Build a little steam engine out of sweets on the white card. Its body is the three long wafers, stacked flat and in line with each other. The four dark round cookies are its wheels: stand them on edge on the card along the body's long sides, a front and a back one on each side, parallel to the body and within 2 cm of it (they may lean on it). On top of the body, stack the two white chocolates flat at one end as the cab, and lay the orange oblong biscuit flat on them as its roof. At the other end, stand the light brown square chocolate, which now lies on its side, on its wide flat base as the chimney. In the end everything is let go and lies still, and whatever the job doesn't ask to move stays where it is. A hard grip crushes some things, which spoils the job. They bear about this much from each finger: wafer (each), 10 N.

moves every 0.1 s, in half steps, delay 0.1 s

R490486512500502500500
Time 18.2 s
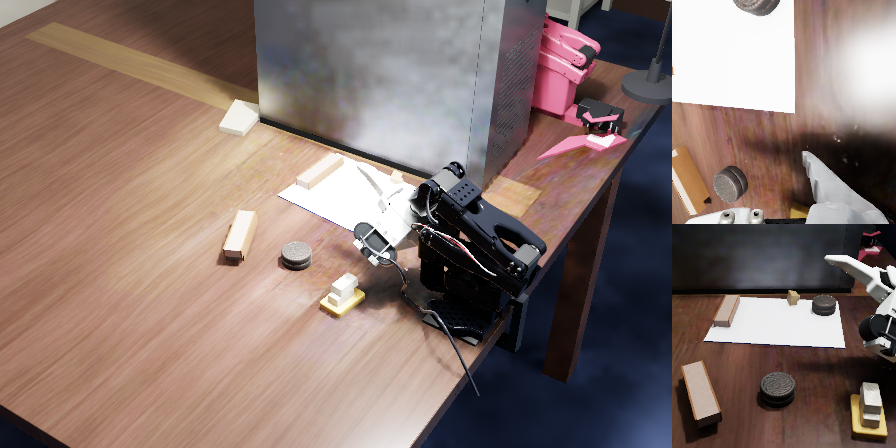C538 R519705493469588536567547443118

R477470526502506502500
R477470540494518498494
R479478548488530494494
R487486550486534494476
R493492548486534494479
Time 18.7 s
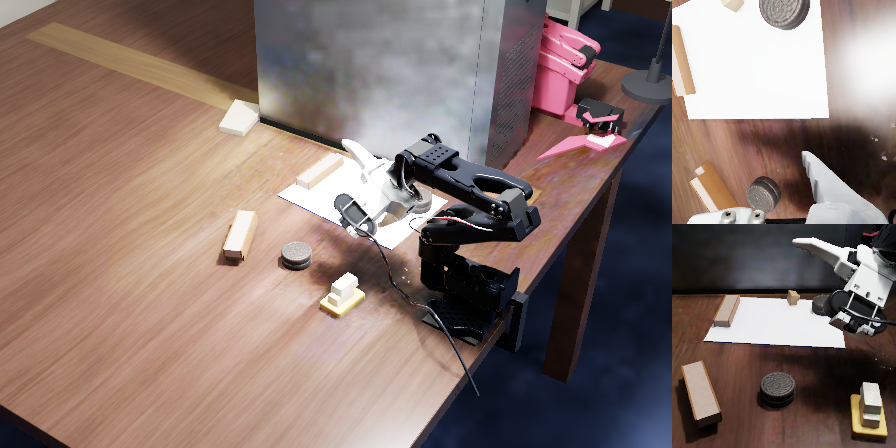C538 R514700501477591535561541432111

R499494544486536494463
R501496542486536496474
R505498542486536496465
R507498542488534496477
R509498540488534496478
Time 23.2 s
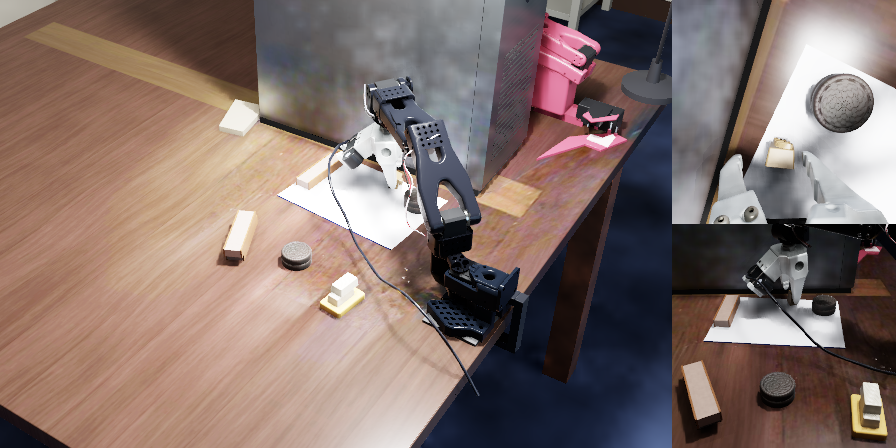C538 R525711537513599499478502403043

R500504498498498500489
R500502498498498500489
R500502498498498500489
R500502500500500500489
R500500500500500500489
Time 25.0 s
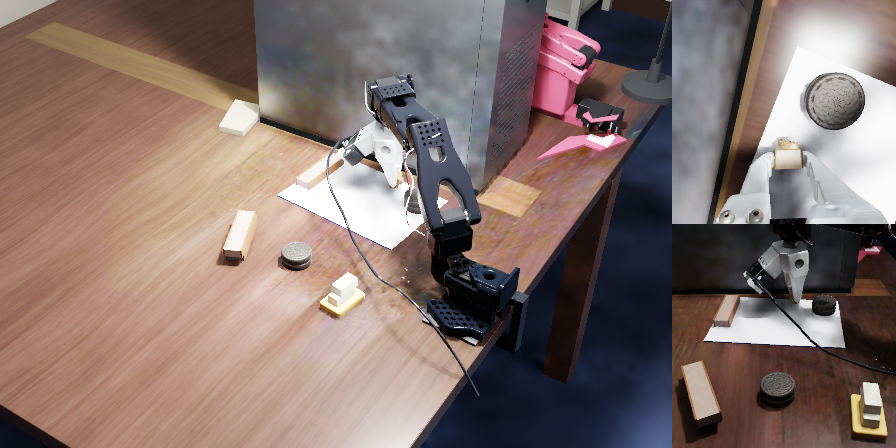C538 R525709536512599500469504405021

R492484498510530502500
R492484498508530502500
R488482498508530504500
R486482498510532504500
R484488496508530504500
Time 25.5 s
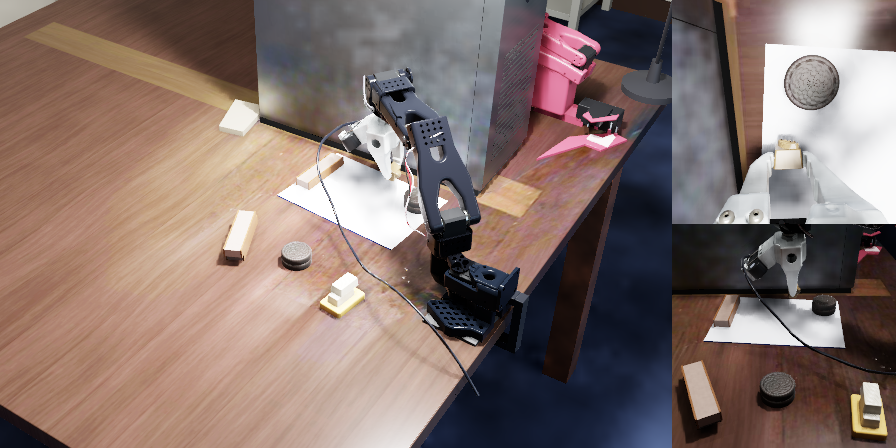C538 R524706536511599505441510420021

R482496494506530504500
R484506492502532502500
R488512492500532500500
R492518496498524500500
R492520500500514500500
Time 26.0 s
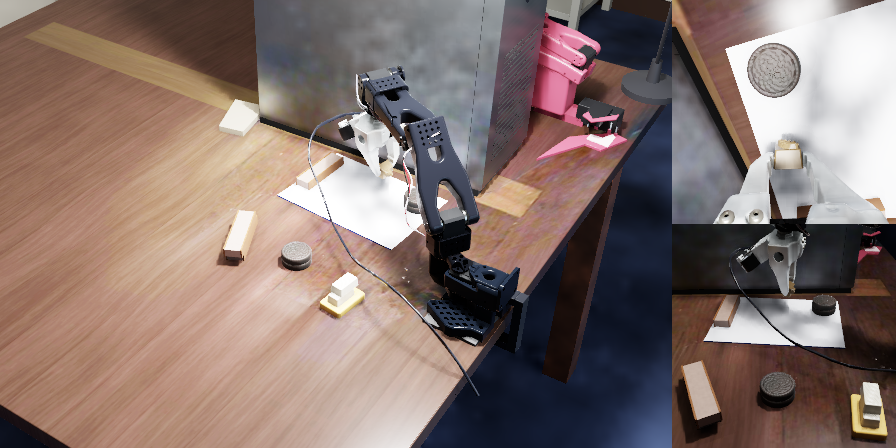C538 R521705535511599505420512441021

R494518500500512500500
R494508502502506500500
R496510498496502498500
R496514496494502498500
R498516496492502498500
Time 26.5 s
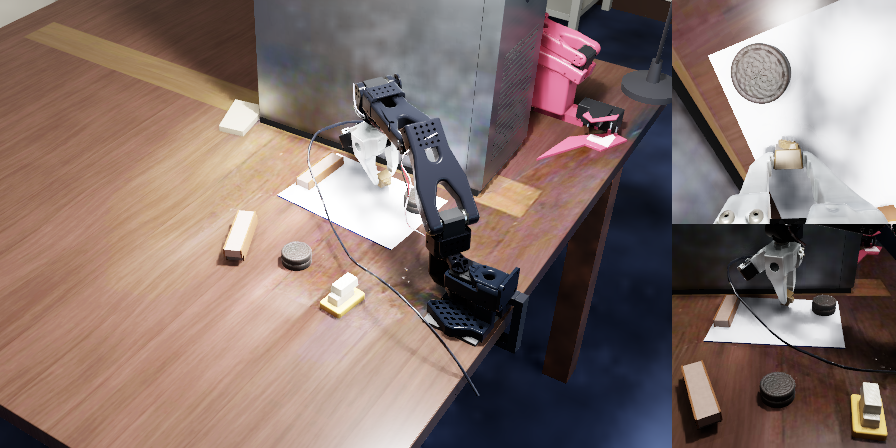C538 R521709535512599503416512447021

R498510496
R498504498498500500514
R496500498500498500510
R496500498500500500506
hold
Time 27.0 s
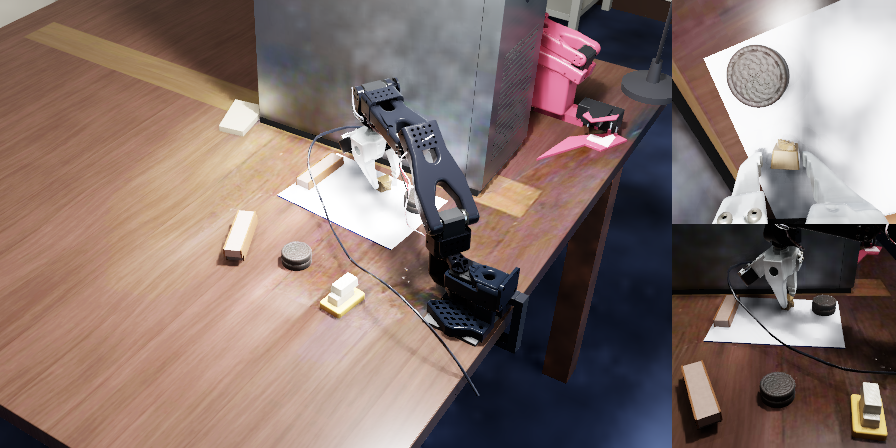C538 R521711535512599501416511447029

hold
hold
hold
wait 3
R498496498
R496494496500498500500
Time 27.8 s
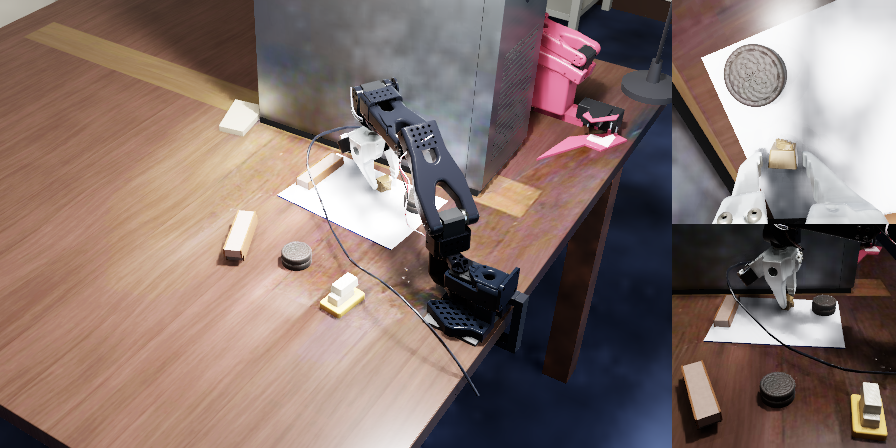C538 R521711535512599501416511447029

R494486500512500504500
R496480504524502509500
R498478506532506513500
R498482500530508515500
R498484498530506515506
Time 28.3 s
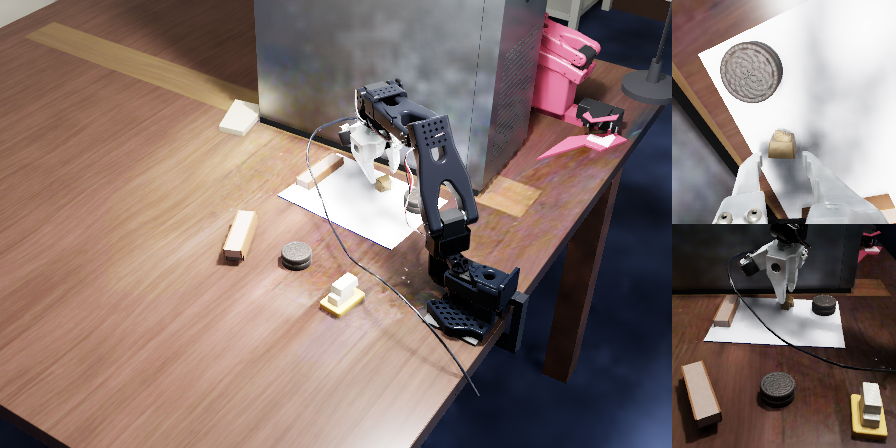C538 R520708535507599516413514452029

R498484500530508515506
R498484500528508517508
R498486498528506517505
R498486498528506517505
R498488496528506517500
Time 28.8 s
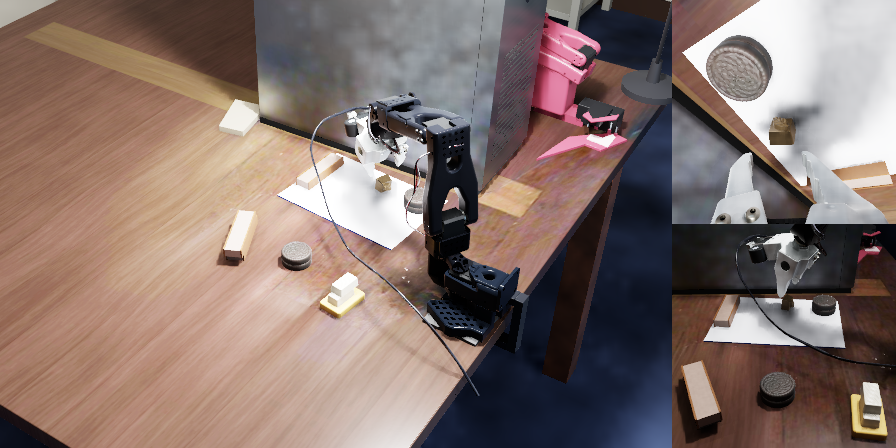C538 R519705535495591541408512462037

R498486496528506519500
R500488496528506519500
R498488494528506519500
R500490492526504519500
R500498492526504519500
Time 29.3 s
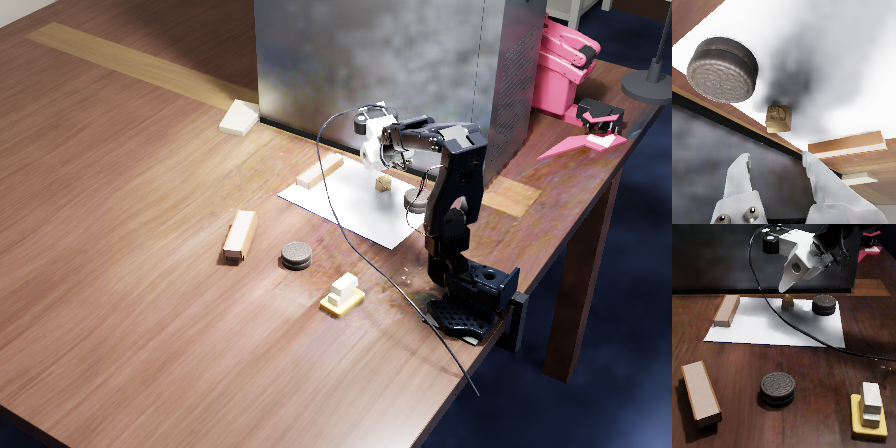C538 R519702534484577562405505470038

R500504492522502516500
R500506492512500508500
hold
hold
hold
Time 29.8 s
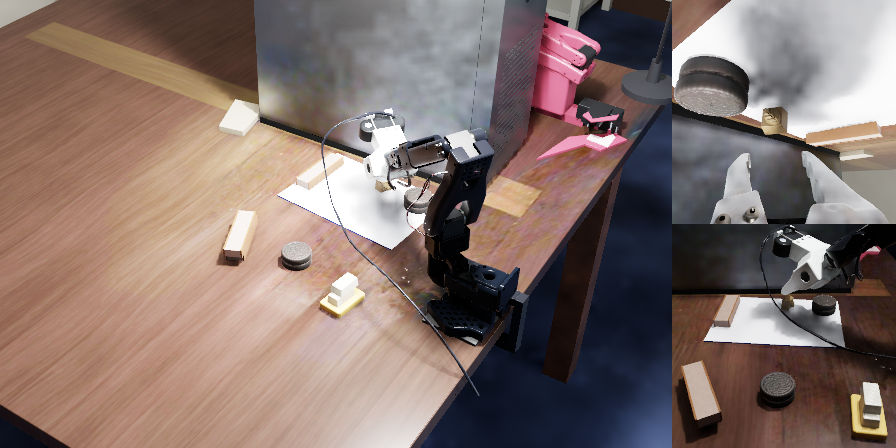C538 R519703532479567571404500471038

hold
hold
hold
hold
R504512508500502500500
R506522514500504500500
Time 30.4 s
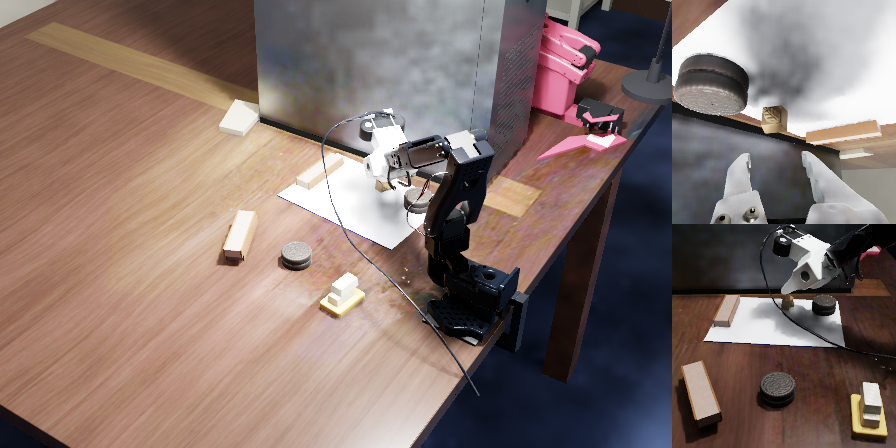C538 R519702532478566572404500471038

R508528512498506500500
R508516506
R506514506
R504514508
R506514506
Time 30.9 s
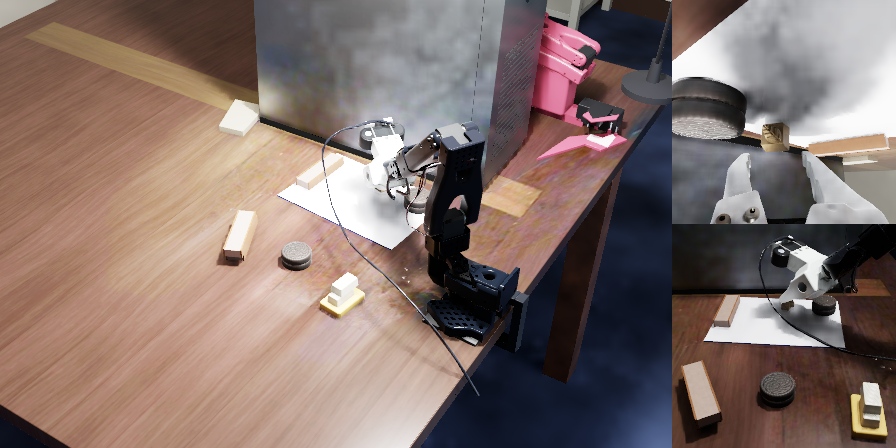C538 R519707534479566572404500472038

R504512508
R504514508
R504510506
R504508504
R504508506
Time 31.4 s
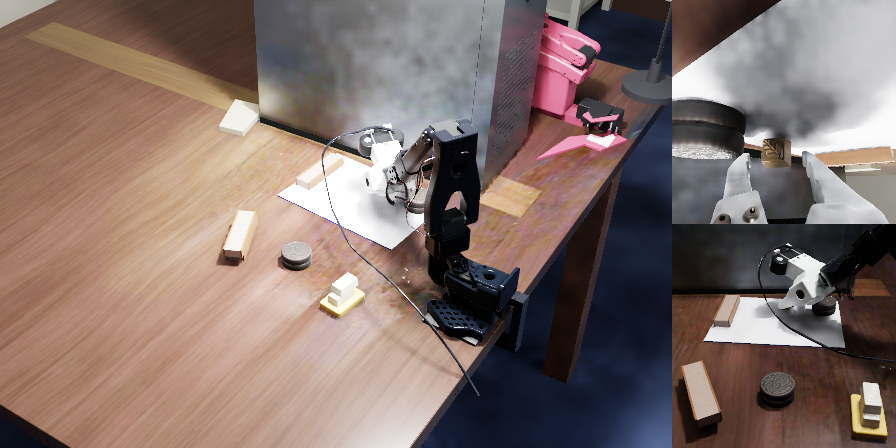C538 R519710534479567572404500472038

R504506506498502498495
R504502504500502498495
R504500502500502500489
R506502502498502498489
R506502502498502498489
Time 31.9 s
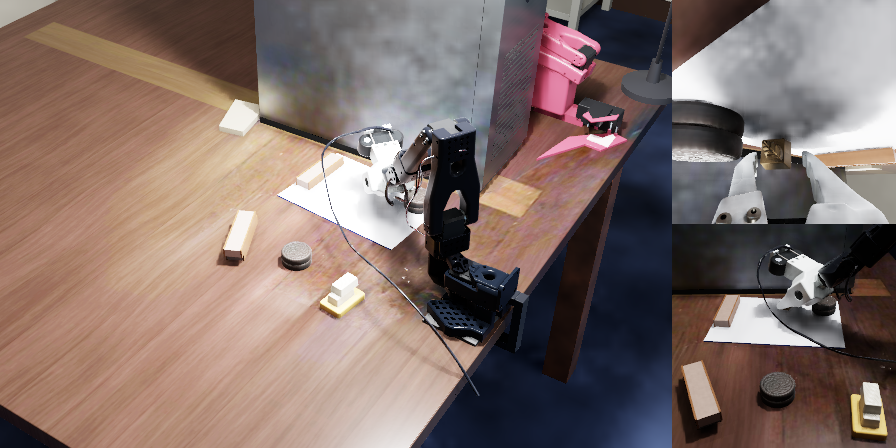C538 R519711535479566572404500472031

R506502502500502500489
R502500502500500500489
R502502500500500500489
R502502500500500500489
R500500500500500500495
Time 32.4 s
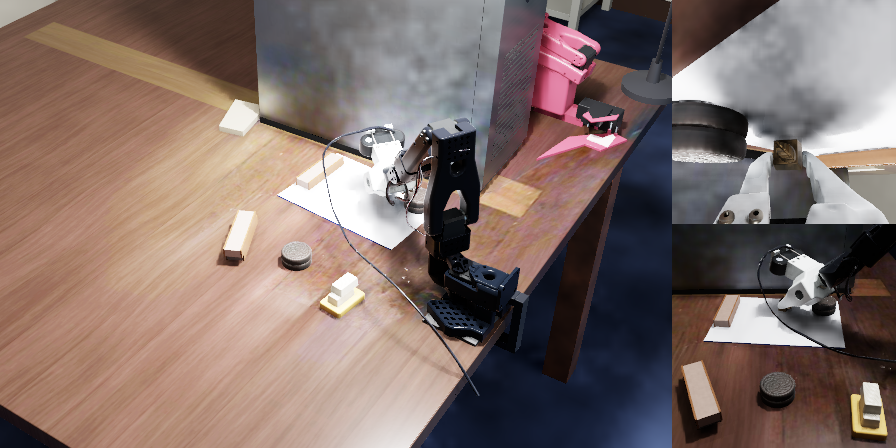C538 R519711535480566572404500473021

R500500500500500500495
R500502500498500500495
R500500500500500500505
hold
hold
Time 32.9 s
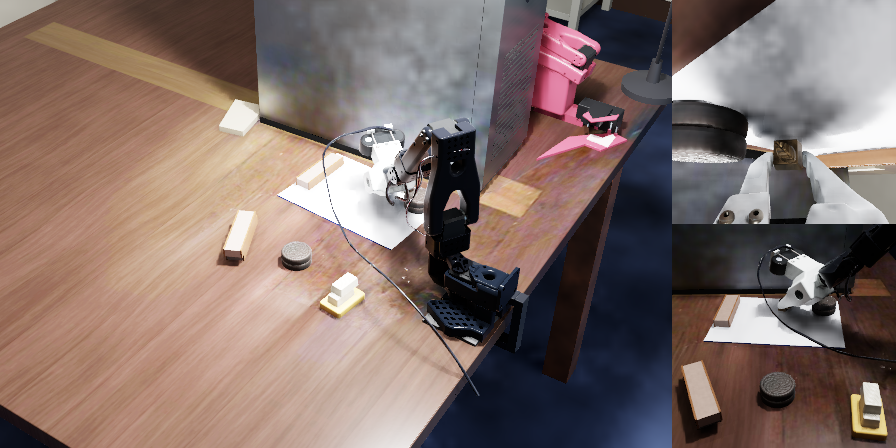C538 R519711535480566572404500473021

R494482494498496498500
R488462490496492496500
R482456484486490492500
R479462476476486485500
R479468474476484485500
R479476474478484486500
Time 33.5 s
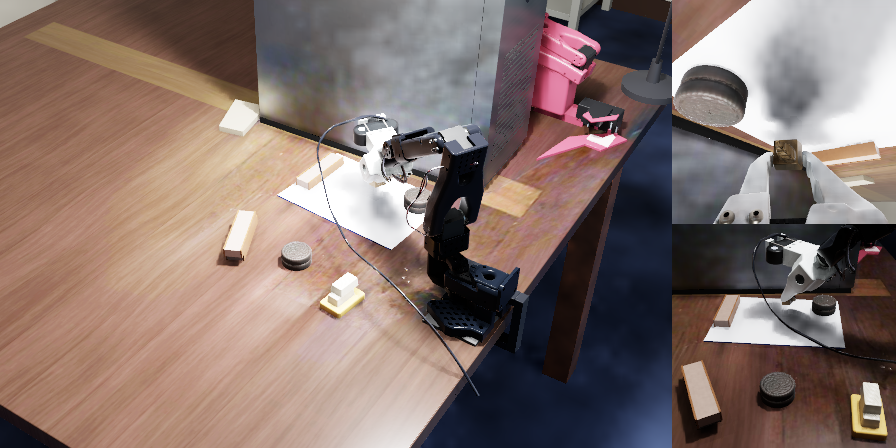C538 R518705531484579559405504468021

R479484472476484485500
R483490470472484483500
R483492470472484481500
R485494470474482481500
R487496470474482481500
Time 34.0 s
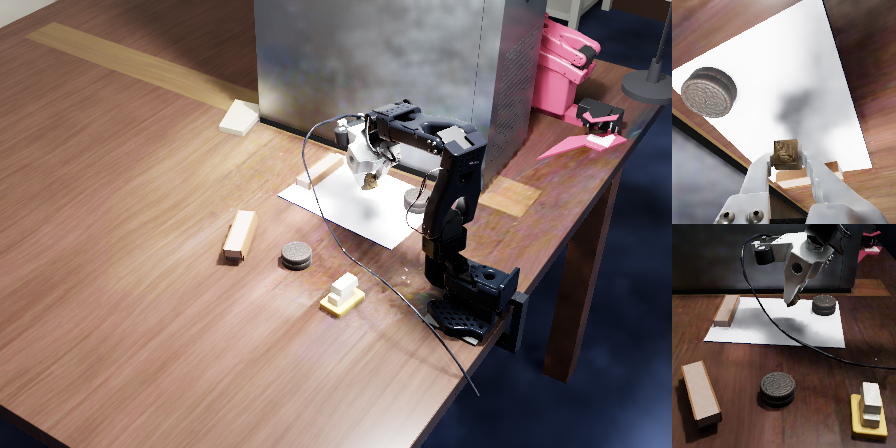C538 R514701523491593536411508455021

R487496468474484481500
R489498468474482481500
R489498468474482481500
R491500468474482479500
R491502468474482479500
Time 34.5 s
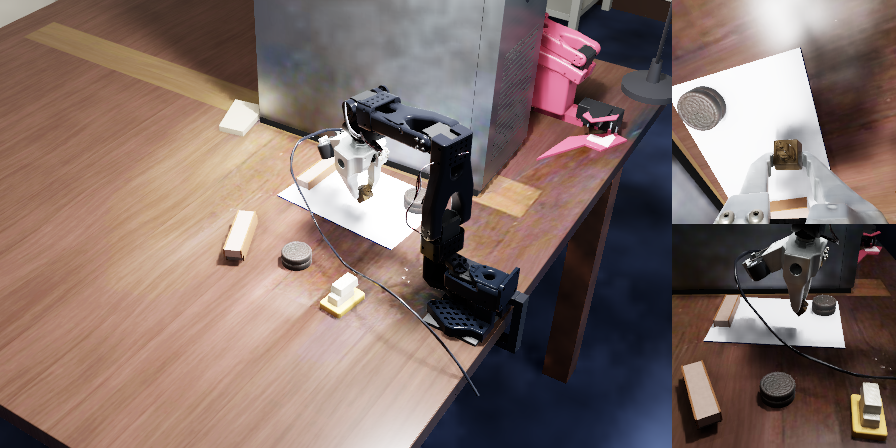C538 R512701515505599512420511441021

R493502466474482479500
R495502466476480479500
R497506462476478479500
R497508458478476480500
R499518460478476482500
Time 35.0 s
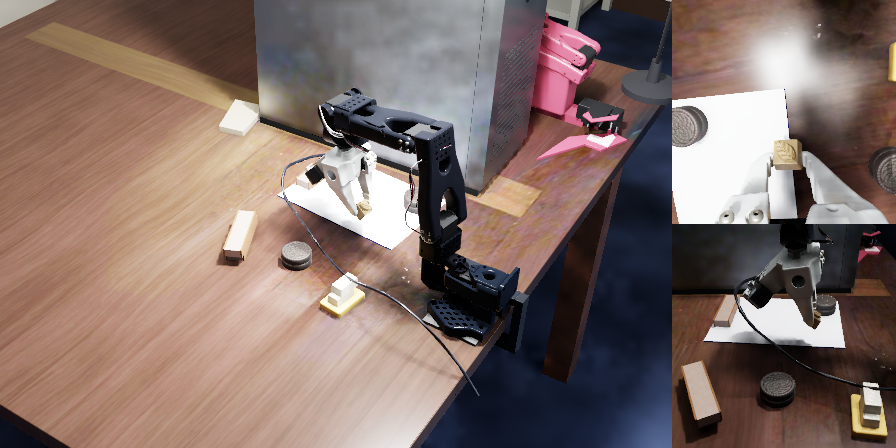C538 R512702506523597492432510427021

R503522466482478482500
R505518474486484486500
R502520484490490488500
R498522492492494490500
R496520496494494492500
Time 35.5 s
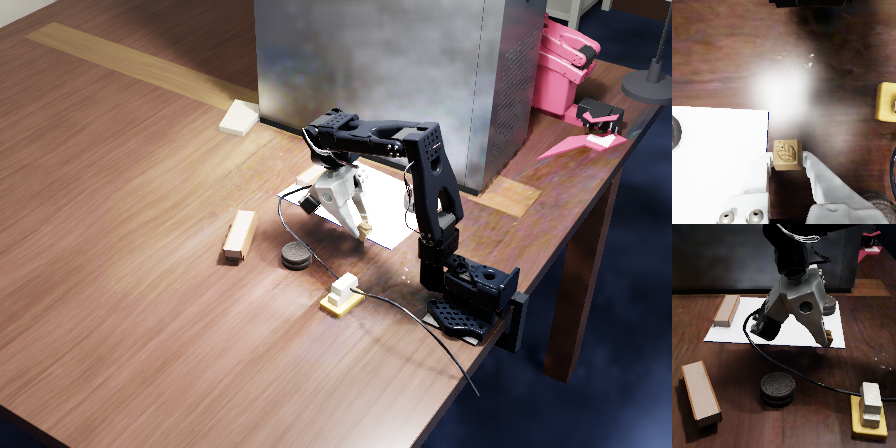C538 R512707500536592484443508418021

R496516496494494494500
R494510498
R494512498498496498500
R494514500498496498500
R496514500
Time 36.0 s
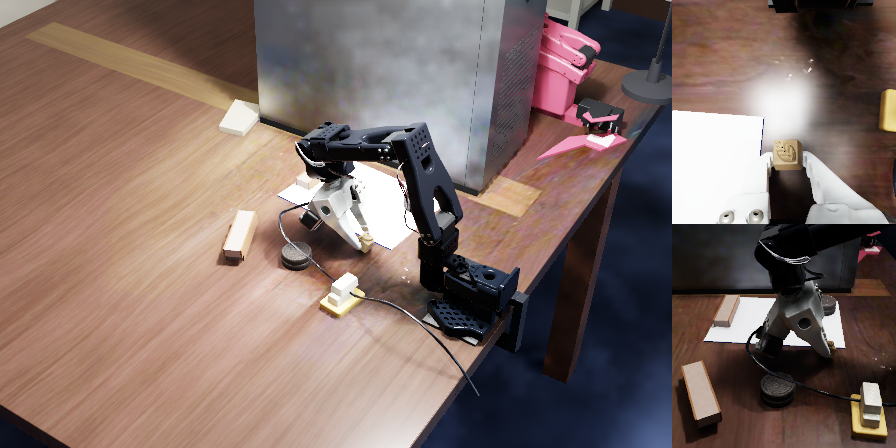C538 R513710499542588480445507417021

R496508500
R496502500500498500514
R496502500500498500509
R496502500500498502506
R496500500
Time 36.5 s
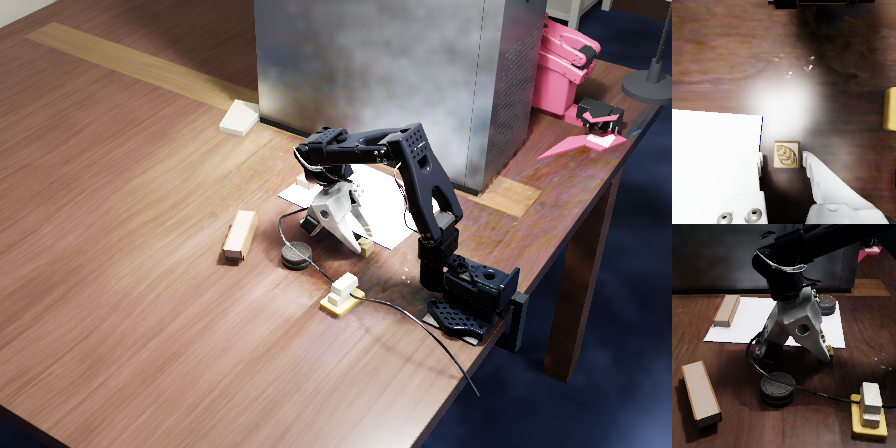C538 R513712499543588479445507417029

hold
hold
hold
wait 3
R500496496500498500500
R500492492498496498500
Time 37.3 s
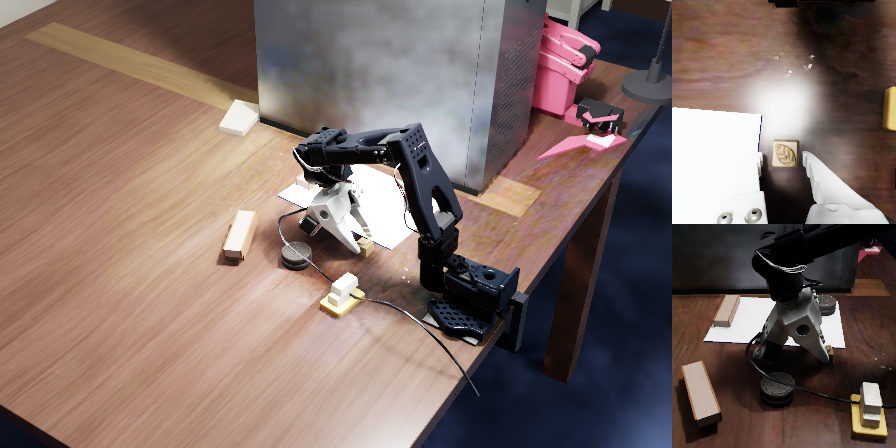C538 R512712499543588480446507416029

R498480500504500506500
R494468510512504516500
R490470516514508518500
R490480518512510514500
R488482520512510512500
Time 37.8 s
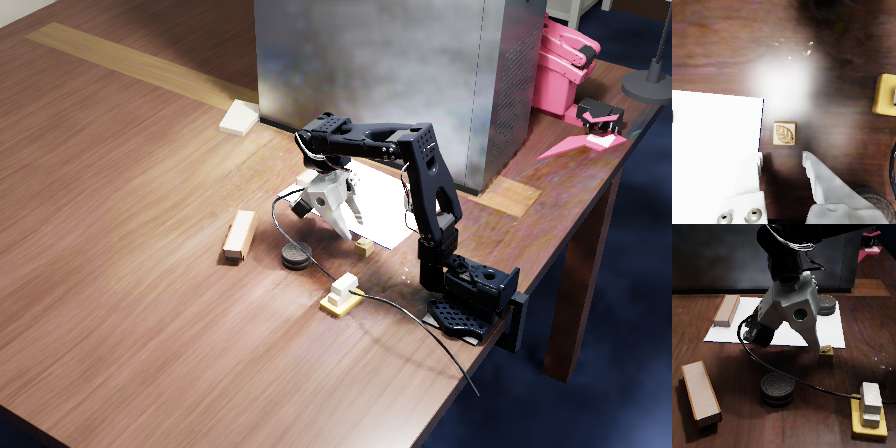C538 R509707501533593487446508416029

R486480522514510514500
R481482534518516518500
R475484547520518520500
R473486553520520520500
R477492555520522518500
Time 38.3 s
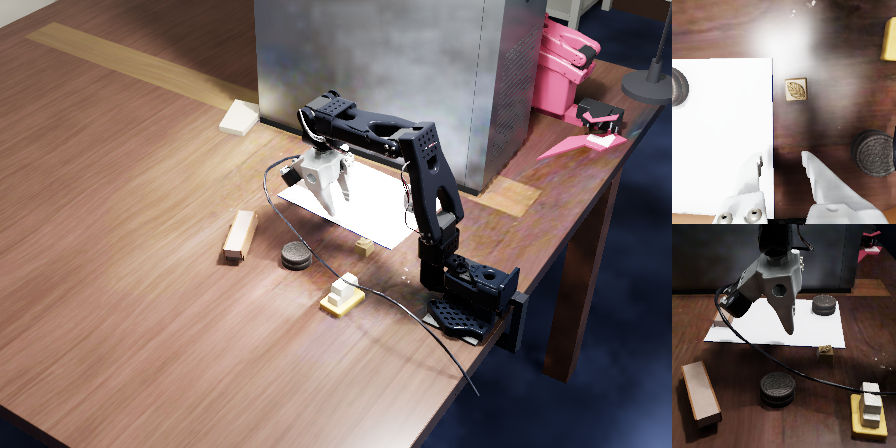C538 R503702509516599499437510423029

R479494554520520520500
R483496550522518520500
R487498544522518520500
R491498542522516520500
R491498542522514522500
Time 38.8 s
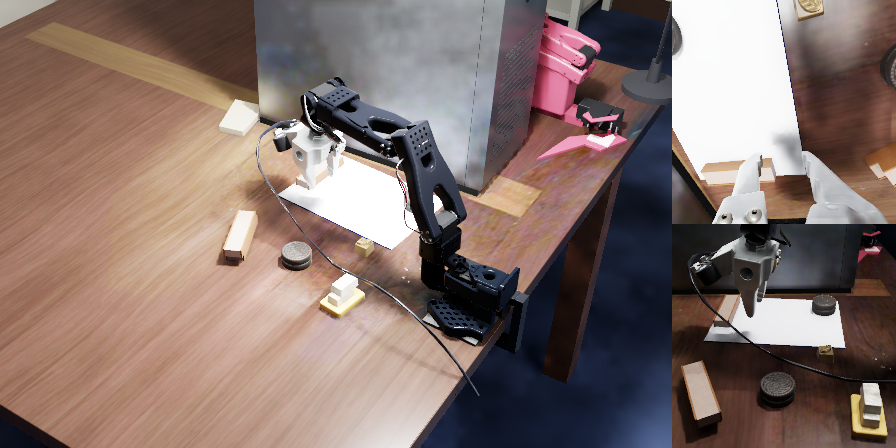C538 R496700522497598519425510435029

R493498542522516522500
R495498544522516522500
R495500544522514520500
R497504546520514520500
R497508546520514520500
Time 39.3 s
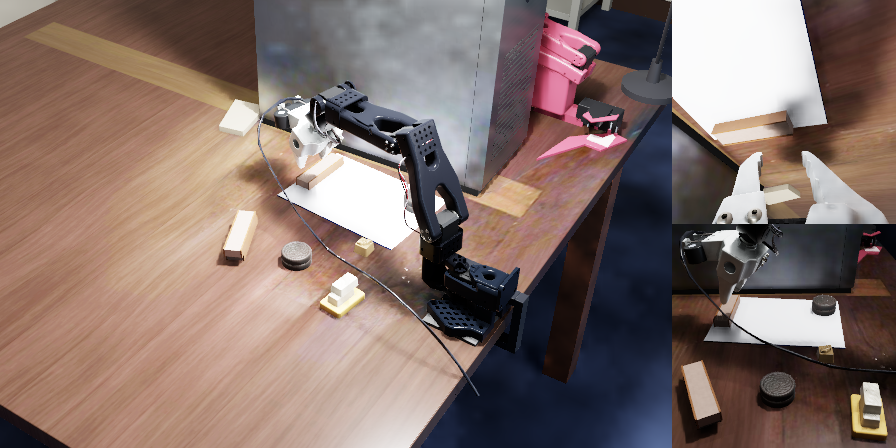C538 R492699534479588542417506445029

R499510546520514518500
R499508542516512516500
R501506536512510512500
R504506520506506506500
R504506518502506504500
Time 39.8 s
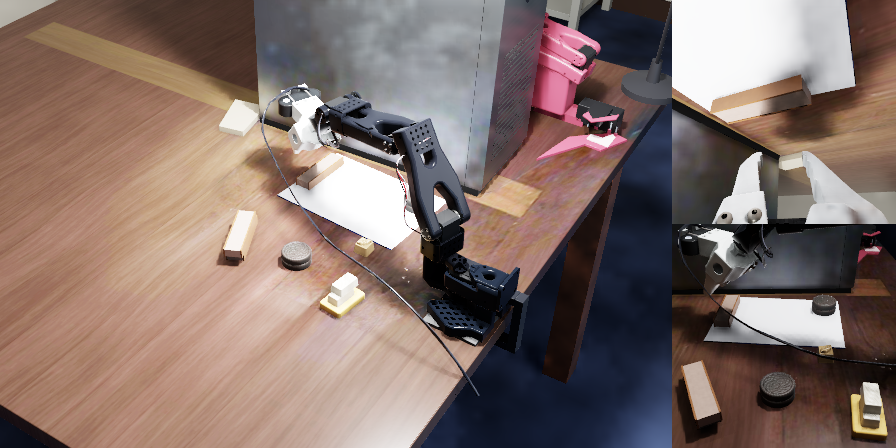C538 R490700544470577557412501452029

R504510520500506502500
R506512518500506502500
R506512516498506500500
R506510514498506500500
R506512514498506500500
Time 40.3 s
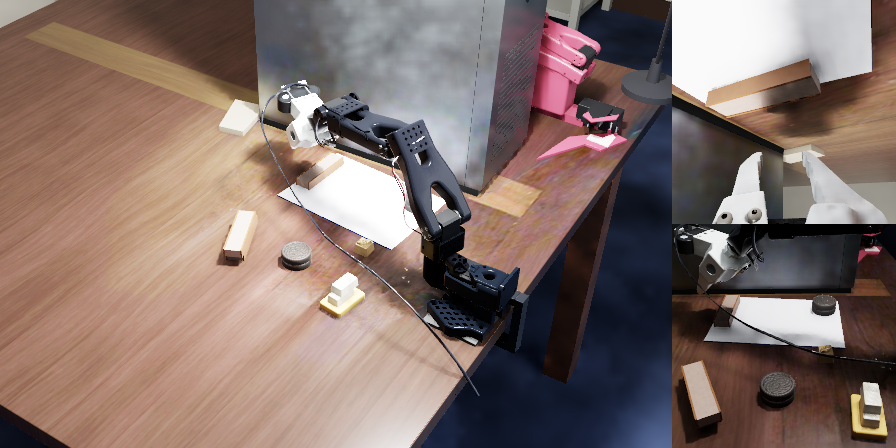C538 R489701548469574560411500454029

R508514512496506500500
R508512508496506500500
R508508504
R508506502
R508506500
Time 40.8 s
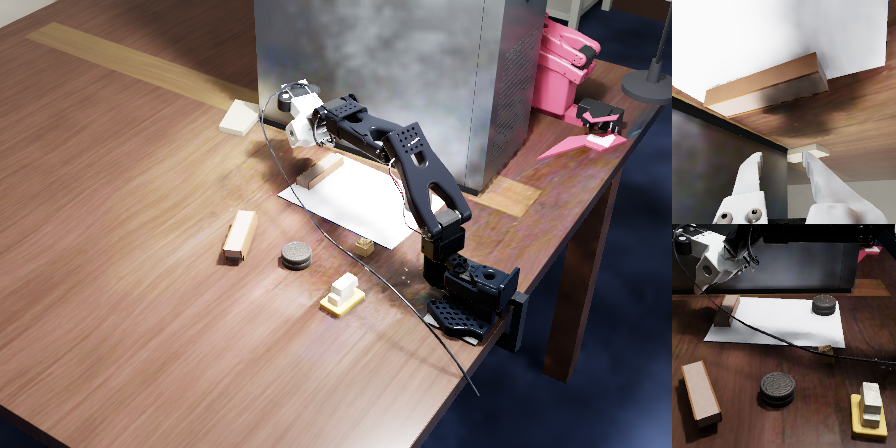C538 R489702551470573561410500456029

R508506500
R508506500
R504504500
hold
hold
